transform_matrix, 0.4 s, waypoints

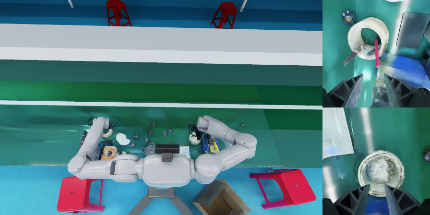R 332 -281 130, -1 3 -100, 99 -16 -2, 19. L 352 520 168, 16 34 -93, -97 -10 -20, 30. Camera -119 41 1436, 48 -2 -88, 0 -100 2
right matrix: 0.161 0.987 -0.013 0.332 0.987 -0.160 0.029 -0.281 0.027 -0.017 -0.999 0.130; gripper: 0.019
left matrix: 0.160 -0.974 0.161 0.352 -0.937 -0.098 0.335 0.520 -0.311 -0.205 -0.928 0.168; gripper: 0.030

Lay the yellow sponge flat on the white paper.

right matrix: 0.232 0.972 -0.037 0.321 0.970 -0.229 0.081 -0.271 0.070 -0.054 -0.996 0.140; gripper: 0.020
left matrix: 0.163 -0.973 0.162 0.353 -0.937 -0.101 0.335 0.520 -0.310 -0.206 -0.928 0.167
